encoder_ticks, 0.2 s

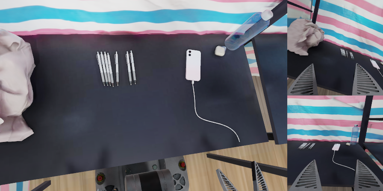R joints -142 3 8 -166 4 -25 8, 218 -244 175, 93 4 -36, 4 -100 0, 118. L joints 141 -17 -10 -167 -17 30 -12, 215 257 172, 94 -1 -35, 11 -94 32, 119. Base. Camera 376 136 779, 18 -17 -97, -13 -98 14
429,2084,2135,155,2090,1766,2136,118,3647,1851,1939,151,1851,2392,1915,119,0,0,2048

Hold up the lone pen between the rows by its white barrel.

429,2084,2135,155,2090,1766,2136,119,3647,1851,1939,151,1851,2392,1916,119,10,0,2048
